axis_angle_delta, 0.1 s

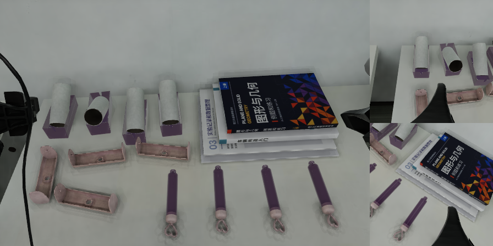R 292 -191 278, 69 28 -67, 53 -82 21, 49. L 330 292 264, 83 -3 -56, -2 -100 3, 59. Camera 12 29 565, 67 3 -74, -1 -100 -4

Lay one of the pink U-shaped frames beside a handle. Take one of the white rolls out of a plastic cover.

right position: 2.9 3.1 -0.3; rotation: -0.33 0.44 0.83 7.2; gripper: 4.9
left position: 4.2 0.7 -0.6; rotation: 0.05 0.98 0.19 3.2; gripper: 5.9
